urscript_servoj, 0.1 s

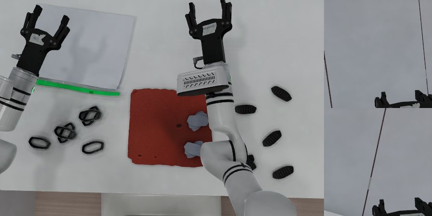R joints 38 116 -156 -25 -89 54 154, 570 -187 159, 99 13 -5, 14 -96 26, 62. L joints -20 -117 -78 -43 2 -35 161, 545 168 183, 94 -34 -6, -34 -94 -8, 62. Camera 282 -191 843, 9 14 -99, 3 -99 -14
servoj([0.6591, 2.0304, -2.7160, -0.4446, -1.5464, 0.9368, 2.6862]) # right
rq_move(0) # right
servoj([-0.3484, -2.0491, -1.3665, -0.7586, 0.0393, -0.6080, 2.8125]) # left
rq_move(0) # left

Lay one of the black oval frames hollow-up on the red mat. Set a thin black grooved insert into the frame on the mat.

servoj([0.5903, 1.9392, -2.6672, -0.7046, -1.4519, 0.8656, 2.4779]) # right
rq_move(124) # right
servoj([-0.3200, -1.9754, -1.2977, -0.8199, 0.0662, -0.5826, 2.7386]) # left
rq_move(78) # left
